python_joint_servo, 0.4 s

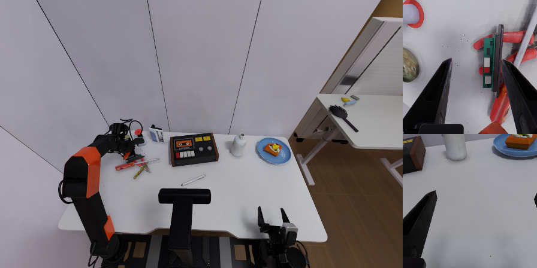R joints -1 1 -1 -1 -1 9, 127 -334 119, 100 -3 -4, -3 -99 -14, 93. L joints 0 109 -85 35 -6 66, 420 323 89, 45 -8 -89, -82 -42 -38, 48. Camera -83 -33 815, 66 0 -75, 2 -100 2
right.servo_j([-0.016, 0.022, -0.022, -0.009, -0.011, 0.155])
right.gripper.move(0.093)
left.servo_j([0.008, 1.899, -1.475, 0.605, -0.099, 1.158])
left.gripper.move(0.048)

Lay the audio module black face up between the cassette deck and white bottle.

left.servo_j([-0.002, 1.908, -1.379, 0.523, -0.097, 1.126])
left.gripper.move(0.040)
